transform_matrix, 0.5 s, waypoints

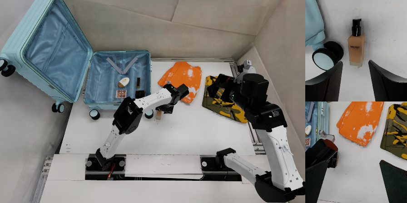R 252 -235 353, 87 16 -46, 1 -95 -31, 95. L 299 6 66, 37 20 -91, -16 -95 -28, 47. Camera -168 52 955, 51 1 -86, 0 -100 0
right matrix: 0.485 0.009 0.874 0.252 -0.266 -0.951 0.158 -0.235 0.833 -0.309 -0.459 0.353; gripper: 0.095
left matrix: 0.916 -0.162 0.366 0.299 -0.248 -0.947 0.203 0.006 0.314 -0.277 -0.908 0.066; gripper: 0.047

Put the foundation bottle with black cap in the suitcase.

right matrix: 0.484 0.009 0.875 0.252 -0.266 -0.951 0.157 -0.235 0.834 -0.308 -0.458 0.353
left matrix: 0.922 -0.156 0.355 0.310 -0.240 -0.948 0.207 0.015 0.304 -0.277 -0.912 0.028; gripper: 0.048
